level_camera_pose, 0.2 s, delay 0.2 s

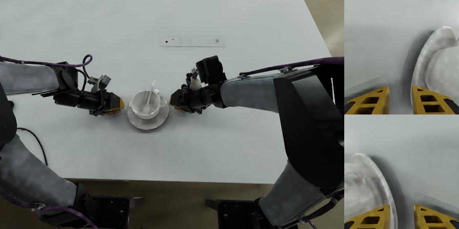R 1 539 289, -69 70 19, 70 71 -9, 19. L -198 540 282, 70 70 16, 70 -71 4, 19. Camera 568, -2 91 42, 100 2 0
R500635322431570519570571491019 L450635320570570516570429504019

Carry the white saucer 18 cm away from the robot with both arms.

R498635320431571517571570493026 L453635320570570512570429502026
